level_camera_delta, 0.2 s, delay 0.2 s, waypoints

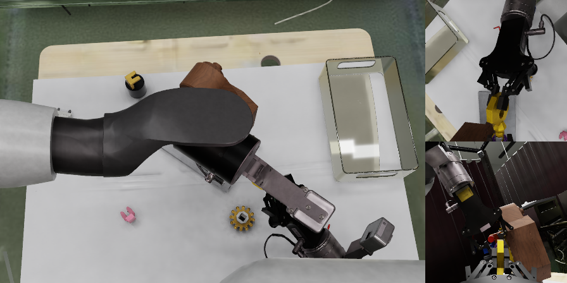R 92 733 179, -61 -48 63, 53 33 78, 9. L 36 723 215, 13 97 20, -55 24 -80, 23. Camera 964, 0 95 32, 100 0 0

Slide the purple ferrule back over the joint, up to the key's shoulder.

R499499499501500498491 L505499496500501499477
